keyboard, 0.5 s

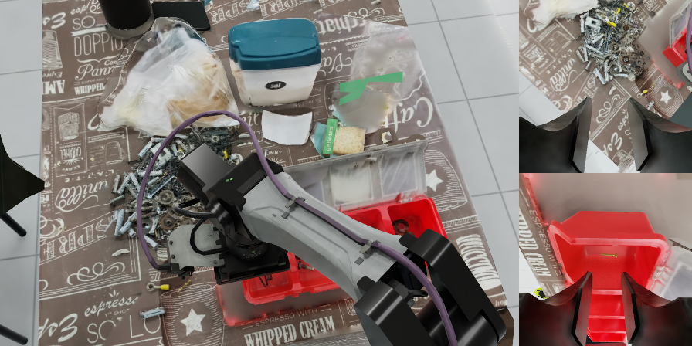R -1 811 268, -4 100 -2, -22 1 98, 31. L -306 631 318, 58 58 57, 79 -22 -57, 38. Camera 868, -2 89 45, 100 2 0

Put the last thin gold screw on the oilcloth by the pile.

R> a1 f17 w3 j1 x1
